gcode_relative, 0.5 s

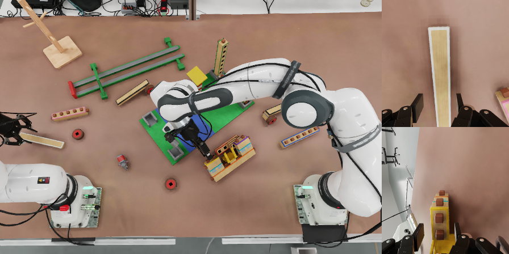R 141 -46 86, -60 -54 -59, 49 33 -80, 50. L 242 745 63, -6 -25 -97, 97 -24 0, 51. Camera -87 15 1036, 35 1 -94, -1 -100 -1

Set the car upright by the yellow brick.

T1 G91 G1 X0.0 Y0.1 Z-0.6 A0.0 B0.0 C0.0 S50.6
T2 G91 G1 X0.0 Y0.0 Z0.0 A0.0 B0.0 C0.0 S51.5
